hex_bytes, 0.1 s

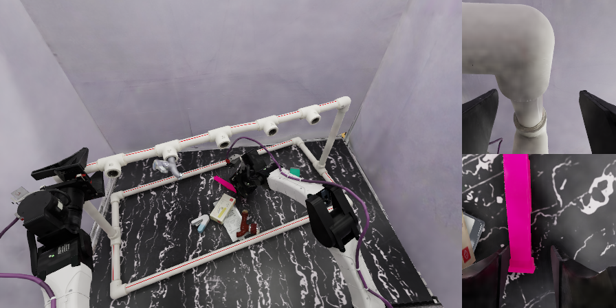R 21 823 540, -50 78 38, 62 1 78, 43. L -382 455 386, -32 1 95, -1 -100 1, 84. Camera 844, -2 74 67, 100 3 0

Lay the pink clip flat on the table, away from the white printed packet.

804803801800800800FFF800800800800800800143
